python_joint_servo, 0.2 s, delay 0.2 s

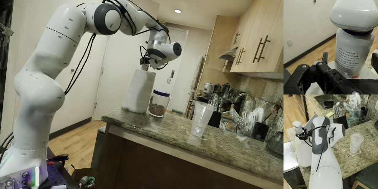R joints -1 16 4 -90 74 118 80, 726 228 319, 32 88 -34, 94 -34 0, 74. Camera -215 -656 352, 73 66 -19, 69 -69 23
arm.servo_j([-0.010, 0.284, 0.067, -1.568, 1.288, 2.051, 1.404])
arm.gripper.move(0.074)

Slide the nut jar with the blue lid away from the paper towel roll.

arm.servo_j([-0.073, 0.239, 0.038, -1.598, 1.275, 1.962, 1.392])
